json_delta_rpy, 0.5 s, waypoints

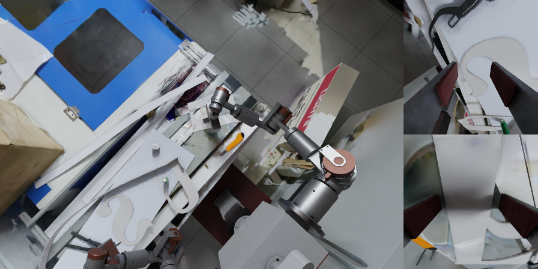R 513 -301 14, 1 1 -100, 84 -54 0, 78. L 385 518 104, 0 0 -100, 98 -21 0, 44. Camera 365 -59 1271, 11 -11 -99, -72 -69 0

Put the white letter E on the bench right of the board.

{"right": {"grip": 0.23}, "left": {"position": {"x": -0.1, "y": 0.0, "z": 0.0}, "grip": 0.53}}
